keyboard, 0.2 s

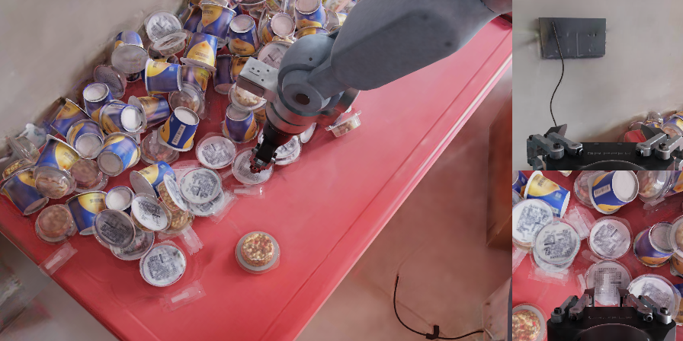R 2 840 507, -25 96 11, 41 0 91, 30. L -400 661 169, -57 28 77, 80 0 59, 104. Camera 892, 0 86 51, 100 0 0

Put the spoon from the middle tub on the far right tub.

R> a1 f5 x1
